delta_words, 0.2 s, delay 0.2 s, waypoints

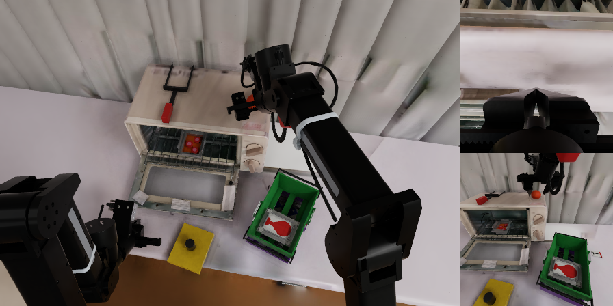R 64 561 496, -17 78 61, -96 0 -27, 65. L -240 771 272, 11 67 73, -99 1 14, 0. Camera 793, 0 84 53, 100 0 0

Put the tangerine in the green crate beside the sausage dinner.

R left 4 down 8 away 8 tipaway 0 open 1 L down 1 tipaway 0
